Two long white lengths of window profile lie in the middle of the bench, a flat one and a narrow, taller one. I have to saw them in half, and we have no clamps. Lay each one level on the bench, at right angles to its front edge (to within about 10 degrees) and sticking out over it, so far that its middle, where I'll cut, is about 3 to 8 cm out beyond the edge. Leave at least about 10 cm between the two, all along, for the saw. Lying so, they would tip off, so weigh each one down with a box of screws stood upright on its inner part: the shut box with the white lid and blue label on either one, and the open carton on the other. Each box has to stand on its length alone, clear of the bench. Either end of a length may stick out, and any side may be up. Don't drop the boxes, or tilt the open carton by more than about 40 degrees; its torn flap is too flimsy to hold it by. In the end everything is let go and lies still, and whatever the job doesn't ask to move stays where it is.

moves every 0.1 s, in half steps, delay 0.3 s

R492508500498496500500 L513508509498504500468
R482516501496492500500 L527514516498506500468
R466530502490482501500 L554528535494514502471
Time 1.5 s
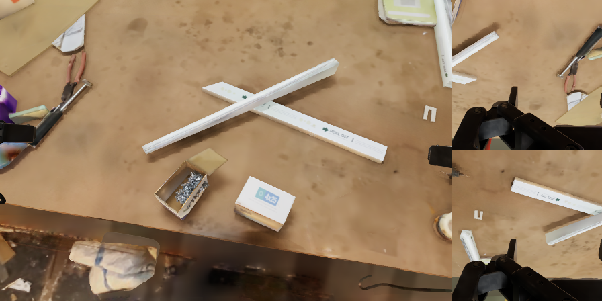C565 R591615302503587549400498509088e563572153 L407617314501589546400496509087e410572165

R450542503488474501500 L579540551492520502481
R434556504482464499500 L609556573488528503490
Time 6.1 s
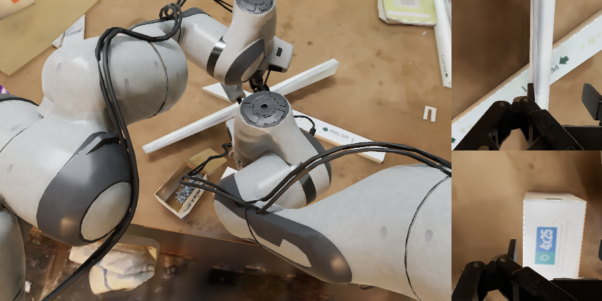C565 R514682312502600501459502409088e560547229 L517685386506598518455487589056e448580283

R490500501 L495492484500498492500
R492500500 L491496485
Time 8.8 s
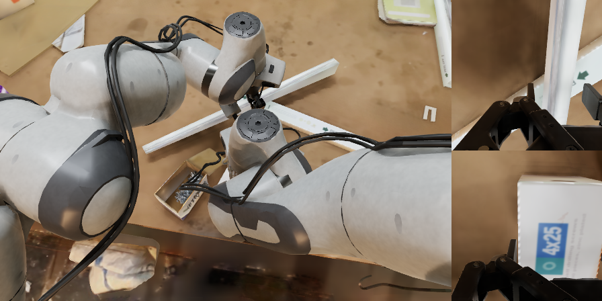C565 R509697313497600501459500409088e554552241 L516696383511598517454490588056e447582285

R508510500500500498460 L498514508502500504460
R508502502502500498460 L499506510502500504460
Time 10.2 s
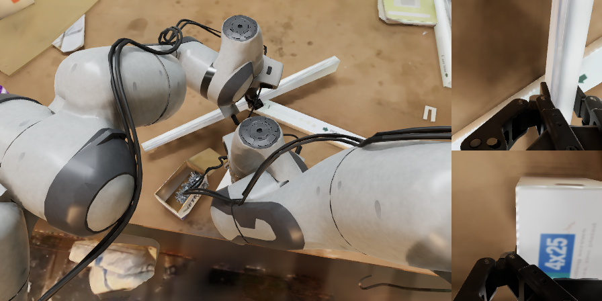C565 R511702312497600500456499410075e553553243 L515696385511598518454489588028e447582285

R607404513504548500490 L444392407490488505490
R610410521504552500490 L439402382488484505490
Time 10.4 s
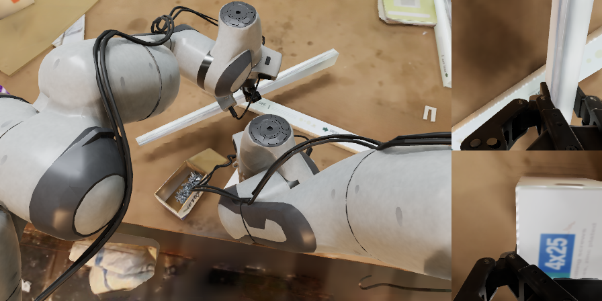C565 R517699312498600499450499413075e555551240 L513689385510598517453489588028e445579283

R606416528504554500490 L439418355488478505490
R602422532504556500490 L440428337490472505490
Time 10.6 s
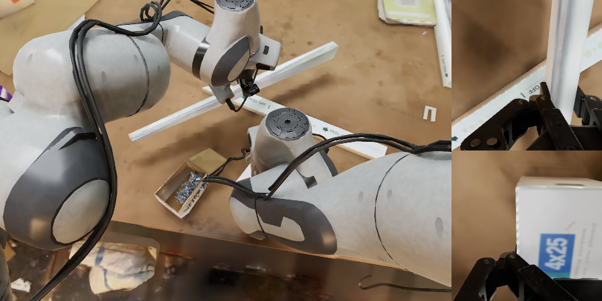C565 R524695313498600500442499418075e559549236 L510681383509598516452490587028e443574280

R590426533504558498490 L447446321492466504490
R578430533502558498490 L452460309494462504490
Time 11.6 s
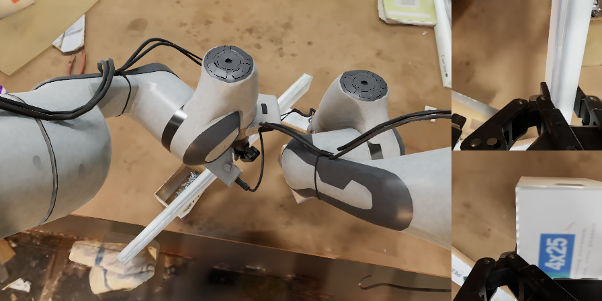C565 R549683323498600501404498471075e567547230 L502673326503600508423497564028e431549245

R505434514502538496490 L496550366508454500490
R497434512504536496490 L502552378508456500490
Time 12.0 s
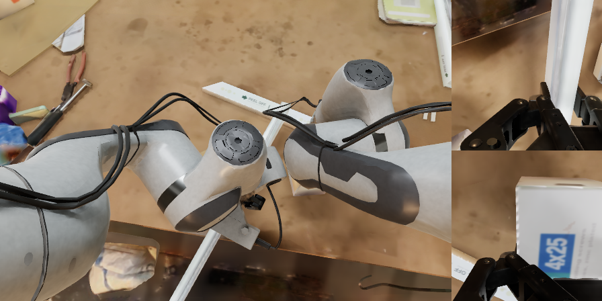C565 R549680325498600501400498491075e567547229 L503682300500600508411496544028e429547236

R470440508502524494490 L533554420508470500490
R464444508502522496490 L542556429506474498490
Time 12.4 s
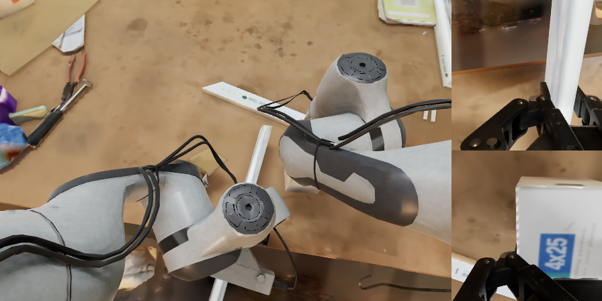C565 R546677326498600501400498505075e566547229 L504691283497600509404494527028e431548235

R443486516502512496490 L548538469502486498490
R437502520502510496490 L547528479502490498490
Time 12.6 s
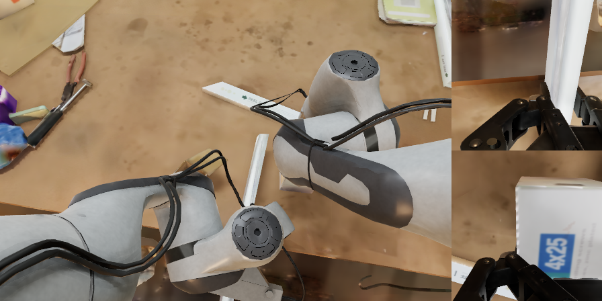C565 R543676326498600501400498509075e566547228 L506695277496599510403494522028e434549237

R439516526502508496490 L542520491504494498490
R442524532504508496490 L534512498
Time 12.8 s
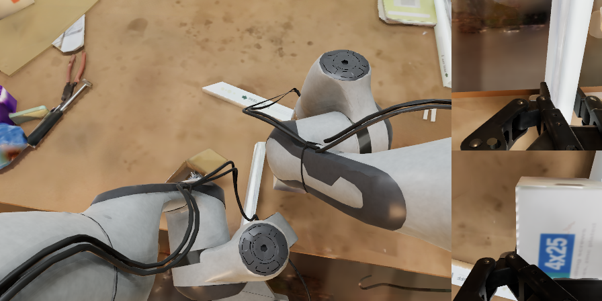C565 R539676326499600501401498512075e565547229 L508699273496599510402494519028e437550239

R456520533506506496490 L526508504
R466512534506506496490 L520506507504498498490
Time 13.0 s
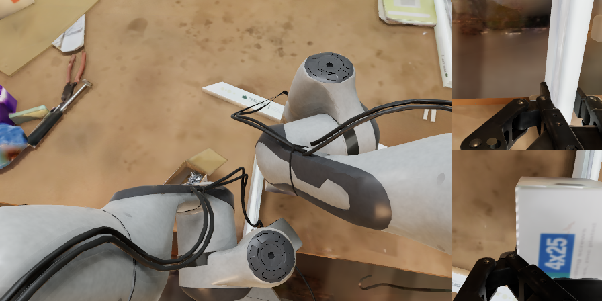C565 R534678325499600500401499513075e564547231 L511701271496599509402494517028e440551242

R482494531506504496490 L516504507
R492478529506504498490 L514502505
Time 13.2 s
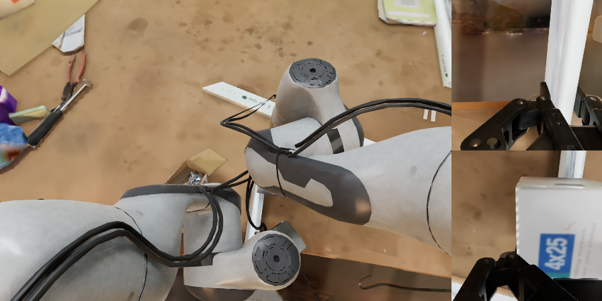C565 R529682326499600500401499513075e562549235 L512702270496599509402494517028e441552243

R498468526508504498490 L514500505
R499462524508504498490 L512498505
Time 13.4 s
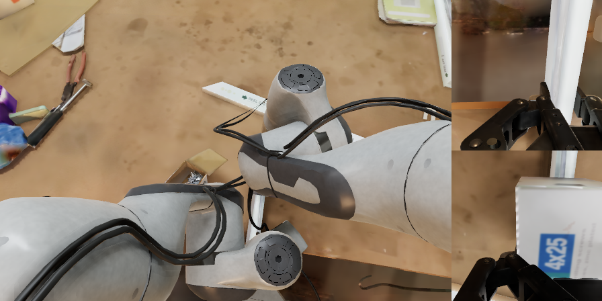C565 R527686326499600499401499514075e560550238 L513703270496599509402494517028e442552244

R501462520508504498490 L512498503
R501462520506504498490 L508496503
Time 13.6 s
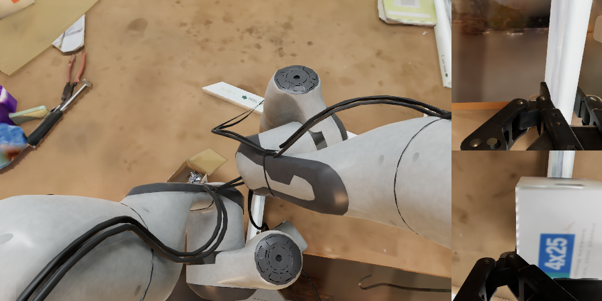C565 R526687327499600499401499514075e560550240 L513703271496599509402494517028e442553244

R503466514506504498490 L504498502
R504472506
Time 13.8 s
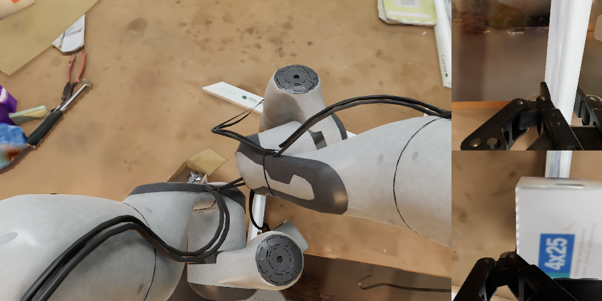C565 R526687328499600500401499514075e560550240 L514703271496599510402494517028e443553245

R506482498
R505492492
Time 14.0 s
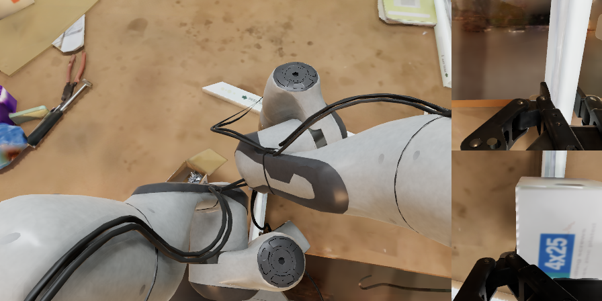C565 R526686329500600501401499514075e560550240 L515703271496599511401495516028e443553245

R505498492
R503504492
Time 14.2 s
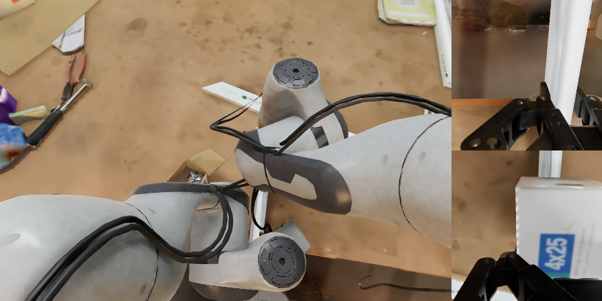C565 R526683331500600503401499515075e560550239 L515703271496599511401495516028e443553245

R502506494
R502504496
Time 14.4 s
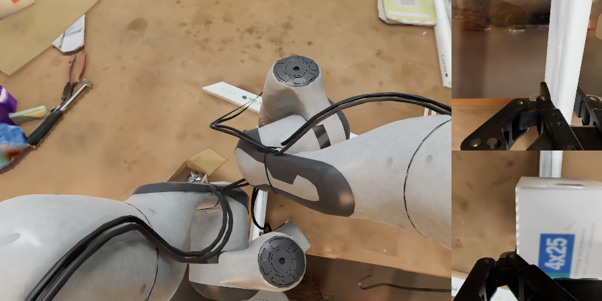C565 R526682331500600503401500516075e560550238 L515703271496599511401495516028e443553245

R502504498
hold
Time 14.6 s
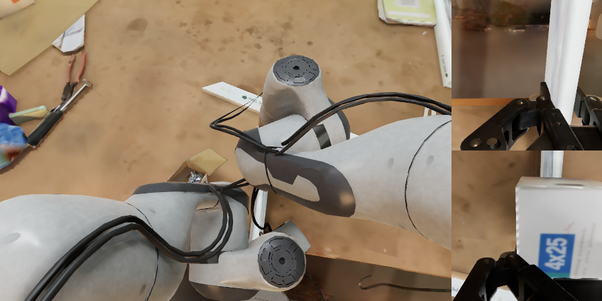C565 R526682330500600503401500516075e560549238 L515703271496599511401495516028e443553245

hold
hold
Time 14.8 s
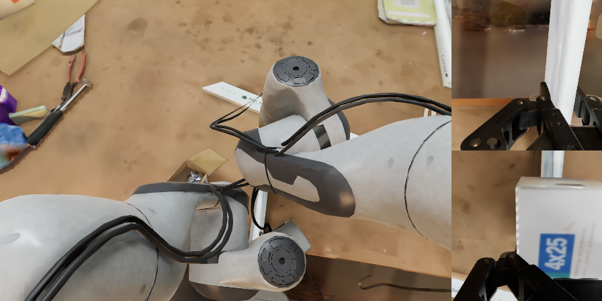C565 R526682330501600502401500516075e560549238 L515703271496599511401495516028e443553245

hold
hold
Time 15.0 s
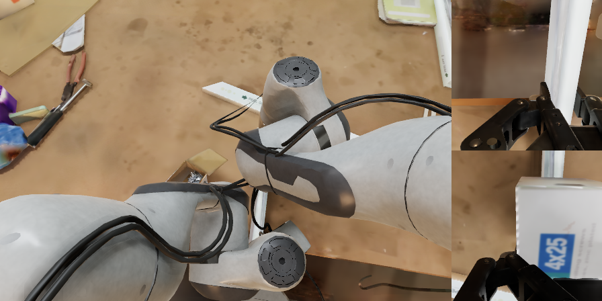C565 R526683330501600502401500516075e561550238 L515703271496599511401495516028e443553245

R499506514
R499512524
R498524530
R496536536
R494540534
R492542531
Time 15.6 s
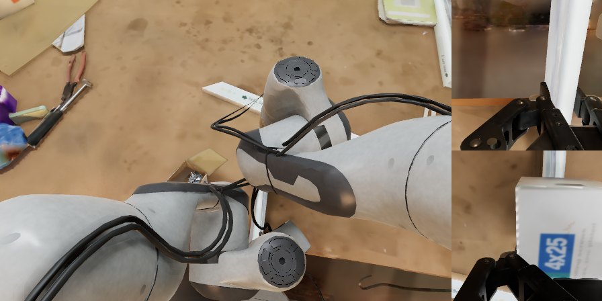C565 R527683330501600502401500516075e561550238 L515703271496599511401495516028e443553245

R494532526
R493520522
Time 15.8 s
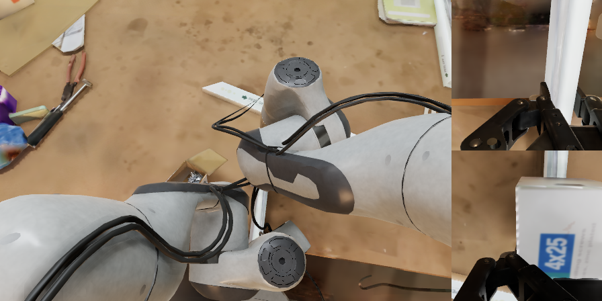C565 R527685331501600502401501516075e560550240 L515703271496599511401495516028e443553245

R493512522
R495510520
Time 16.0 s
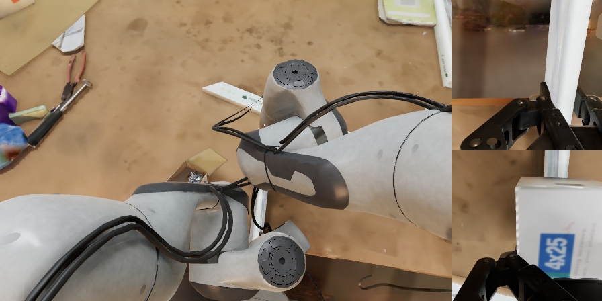C565 R527687331501600502401501516075e560551242 L515703271496599511401495516028e443553245

R495510520502500500514 L500502500
R495510520502500500513 L500506500
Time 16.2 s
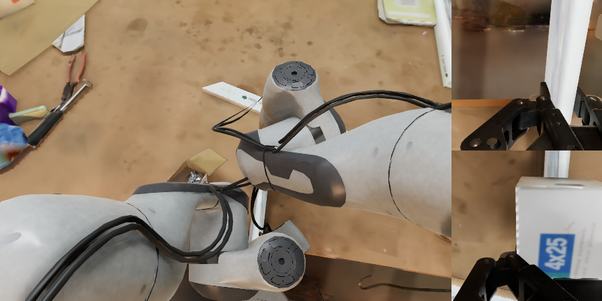C565 R527688332501600502401501516075e559551243 L515703271496599511401494516028e443553245

R495510518500500500513 L500508500
R497510510500500500508 L502508500
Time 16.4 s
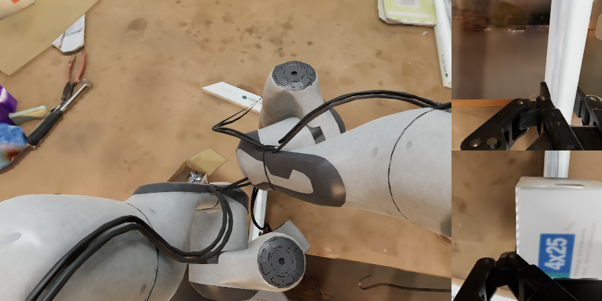C565 R527688332501600502401501516075e559551243 L515703271496599511401494516028e443553245

R500502498 L502508500500500498528
R501490490 L502506500500500498528
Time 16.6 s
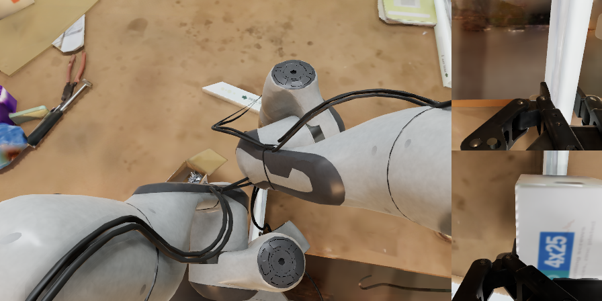C565 R526687333501600503401500515084e559552243 L515703271496599511401494516028e443553245

R501464490 L502490500500500500528
R501438488 L500474500498500500521
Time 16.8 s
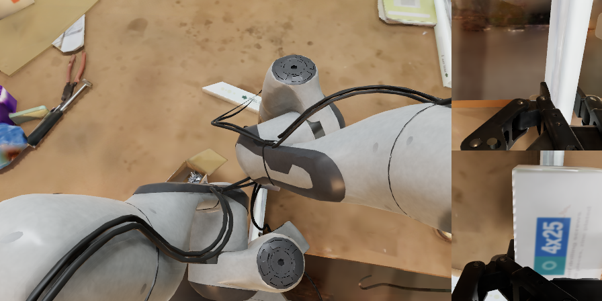C565 R526686335500600504401500516088e559552243 L514704271496599511401494516028e443553245

R505432492494494498500 L498454500498500502512
R512436495494486500500 L492440500
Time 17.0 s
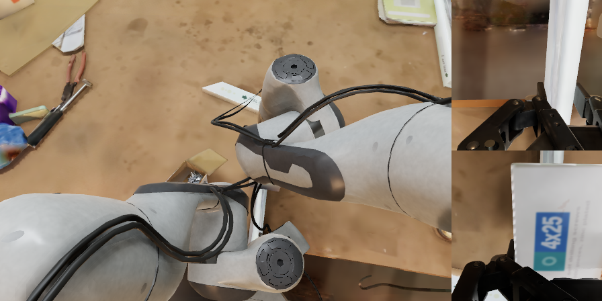C565 R526686336500600504401500516088e559552243 L515704271497599511402495517039e443553245

R521452509494472500487 L473436514496504504500
R531468522492460500487 L456438527494508506500
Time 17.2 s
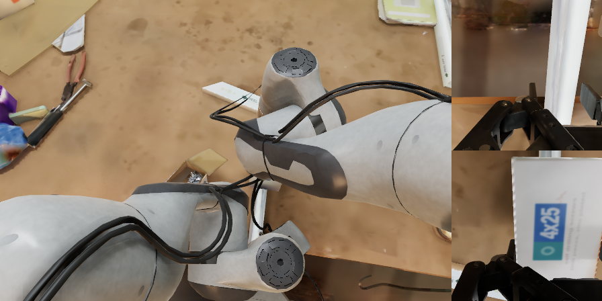C565 R526682337501600504401500516088e560551242 L516702271498599511401496516054e442552244

R545476543490446501488 L429438546488514507532
R550480561490436501500 L410436560484518507532
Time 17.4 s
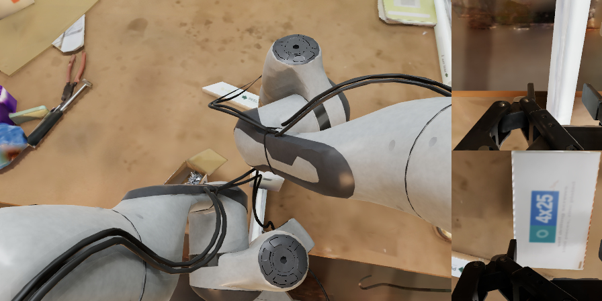C565 R526676339501600505401500513087e560550240 L517698271499599511401497516055e440551241

R551486577490428501500 L390430575480524507529
R547494587488426501500 L381422585478528507520
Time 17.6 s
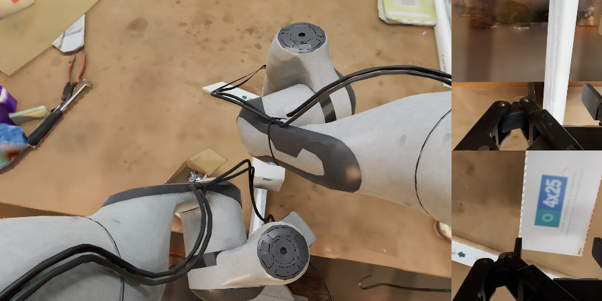C565 R528673342501600506400501502076e561550240 L516693274499599510402497518057e436549237

R541522586488426501500 L377422590476532507512
R537546582488428501500 L379422588472532506500
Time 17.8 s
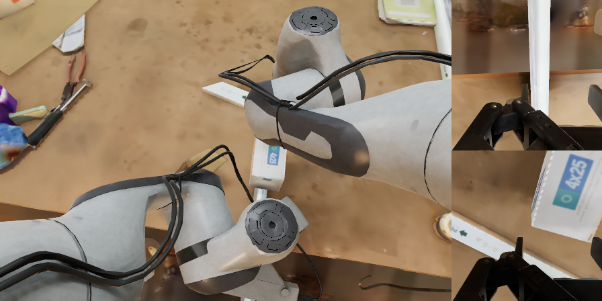C565 R533670348501600506401502486075e562551242 L510688279498600507402497522071e432548234

R536580572488426501500 L385430587470534508500
R536604564488424501500 L391438589468536508500
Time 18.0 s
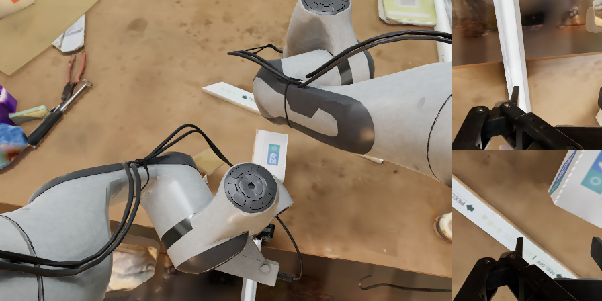C565 R538668355501600506405503469074e562552246 L502682287497600503404496528086e427546230

R536610558488424501500 L403468584466534508500
R534610558492426502500 L411494580468534508500
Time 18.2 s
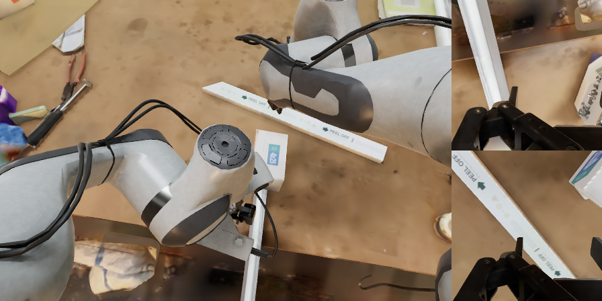C565 R542670362501600505412504452074e562555252 L492676295495600499407495535087e423546228

R525598553494434502500 L428532567472528508500
R521586545496442502500 L441560556475524510500
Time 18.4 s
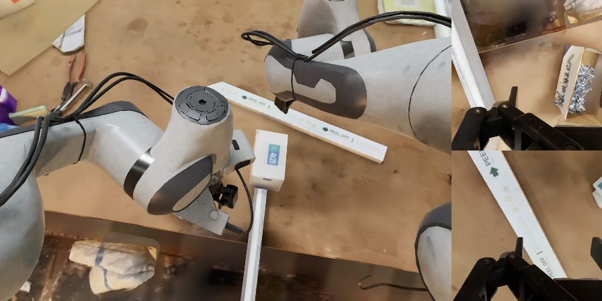C565 R545676367502600503423503437074e563559259 L483670303492600494410496543087e421546228

R512570531496456502500 L464570534478518507500
R503556522498466502500 L481566519482514505500
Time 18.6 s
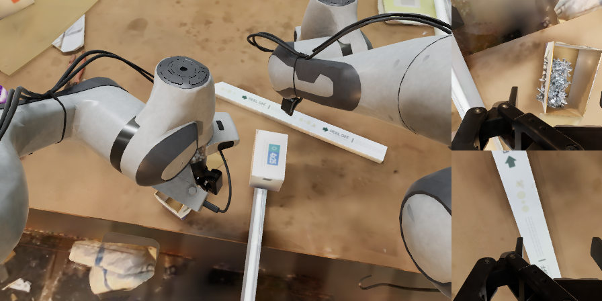C565 R549684371501600501435502424074e564564265 L476668309491599489413497549087e421546230

R497538512498478502500 L495546510486510503500
R494524502498486502500 L500528508490506503500
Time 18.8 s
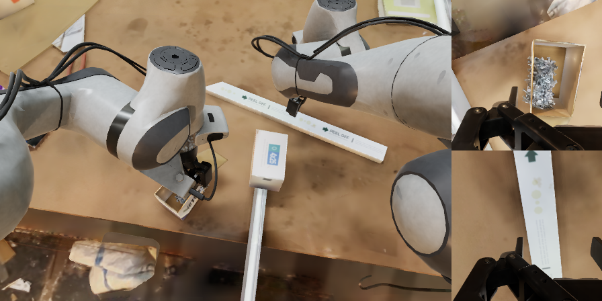C565 R551689375501600501445501416074e565568270 L471672313488598486415497553087e422546235

R492514498498490502500 L500516508494506500500
R492510495498492502500 L500510508494506500500
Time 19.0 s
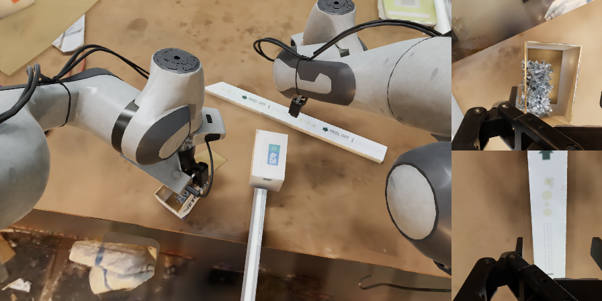C565 R552693377501600501451501413074e565570272 L469676314487598483417498555087e424547239

R494510492498494502500 L500510506494504500500
R493512490498494502500 L500510504494504500500
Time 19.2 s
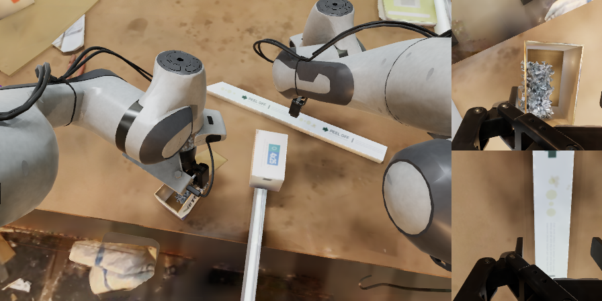C565 R552694377501600501453501412074e566571273 L469678314486597482417498556087e425548241

R495512490 L498510502494504500500
R498510492 L498508502
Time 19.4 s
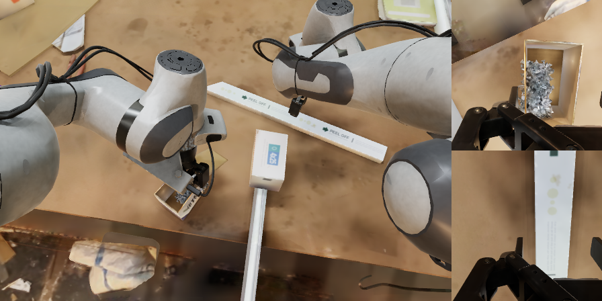C565 R552694378501600501454501411074e566572273 L469678315486597482417498556087e425548241

R500506494 L498504500
R500502496
